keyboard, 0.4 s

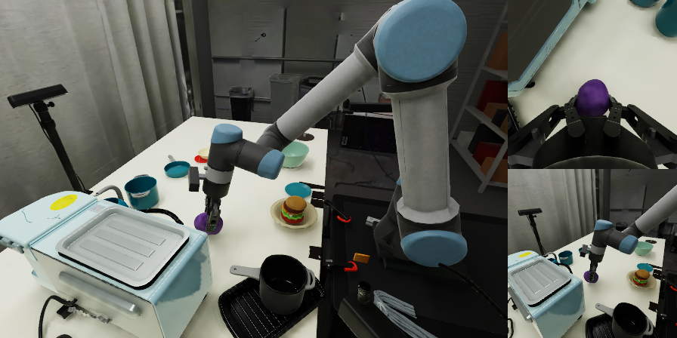R -135 535 595, -24 97 -6, -23 0 97, 56. Camera 608, 0 51 86, 100 0 0

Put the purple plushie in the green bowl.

> d1 r4 w2 x40
